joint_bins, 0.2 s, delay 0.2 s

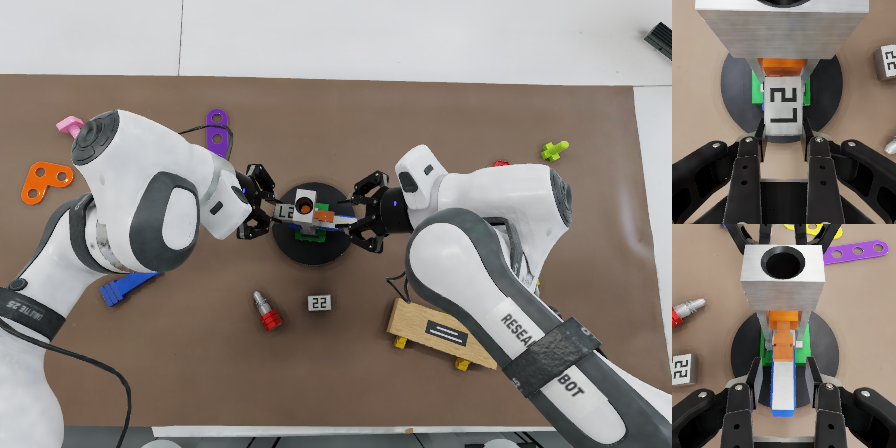R joints 14 14 11 -111 52 137 -93, 572 -17 158, 7 67 -74, 99 -11 0, 41. L joints -37 18 15 -104 -34 121 95, 585 114 119, -5 -41 -91, -99 11 1, 33. Camera 459 9 765, 16 -2 -99, 0 -100 2

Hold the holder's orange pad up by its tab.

128 133 131 130 128 132 128 117 128 128 128 128 128 128 128 1
